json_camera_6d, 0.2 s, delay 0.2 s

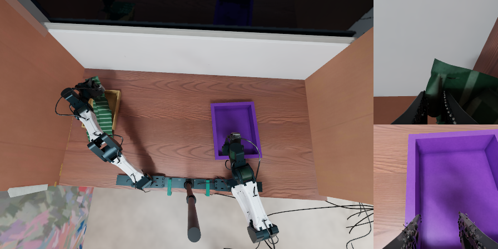R 240 86 976, 2 -56 83, 100 2 -1, 37. L -552 -253 1015, 6 -86 50, 23 50 83, 11. Camera 1164, 0 -26 -97
{"right": {"position": [0.240, 0.086, 0.976], "rotation": [0.008, -0.828, -0.560, 1.000, 0.015, -0.009], "gripper": 0.037}, "left": {"position": [-0.552, -0.253, 1.015], "rotation": [0.971, -0.064, -0.229, 0.230, 0.501, 0.834], "gripper": 0.011}}

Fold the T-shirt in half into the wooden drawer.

{"right": {"position": [0.240, 0.086, 0.976], "rotation": [0.008, -0.829, -0.560, 1.000, 0.016, -0.010], "gripper": 0.038}, "left": {"position": [-0.549, -0.257, 0.986], "rotation": [0.977, -0.050, -0.205, 0.204, 0.470, 0.859], "gripper": 0.000}}
